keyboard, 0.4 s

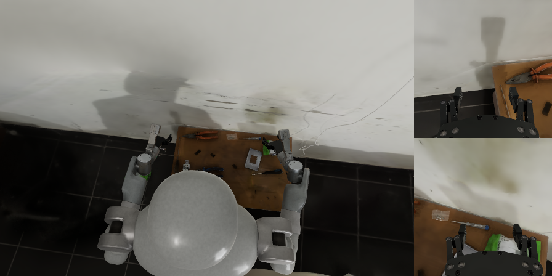R 339 1226 404, -18 58 80, 98 2 21, 69. L -227 1249 432, 18 61 77, 97 0 -23, 69. Camera 1435, 0 95 32, 100 0 0

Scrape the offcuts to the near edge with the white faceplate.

R> a35 f15 s21 k7 e6 x32
